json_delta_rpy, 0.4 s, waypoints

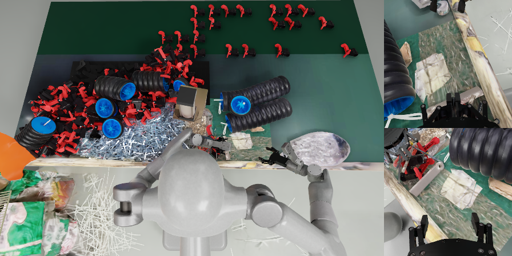R 244 -386 131, 48 68 -56, 75 -65 -15, 71. L 285 -178 122, 0 -76 -65, -96 18 -20, 5. Camera 31 0 1281, 30 2 -95, 1 -100 -1

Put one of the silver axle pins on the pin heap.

{"right": {"position": {"x": 0.0, "y": 0.0, "z": 0.2}, "rotation": {"roll": -0.1, "pitch": 0.0, "yaw": 0.0}}, "left": {"position": {"x": 11.3, "y": -13.3, "z": 60.7}, "rotation": {"roll": -0.3, "pitch": -0.4, "yaw": -0.1}, "grip": 0.00}}
